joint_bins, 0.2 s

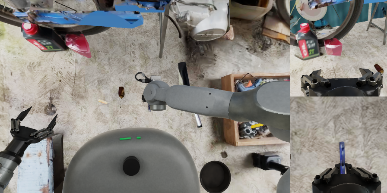R joints 2 71 -94 74 146 -12 43, 354 -90 14, 0 0 -100, -1 -100 0, 13. L joints 115 -64 -51 -115 -23 10 21, 298 328 240, 77 -24 -59, -29 -96 2, 97. Camera 305 0 894, 7 -8 -99, -1 -100 7

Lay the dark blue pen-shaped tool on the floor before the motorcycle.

128 128 128 128 127 127 128 101 128 128 128 128 128 128 128 255
